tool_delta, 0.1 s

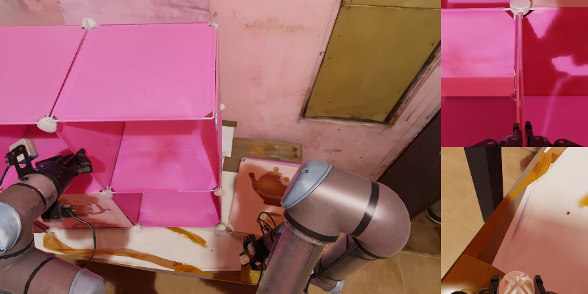R 98 1170 210, -50 85 -17, -32 0 95, 37. L -366 607 365, -1 57 82, -100 0 -1, 6. Camera 1187, 0 84 54, 100 0 0

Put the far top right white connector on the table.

R500500500500500500468 L500500500500500500494
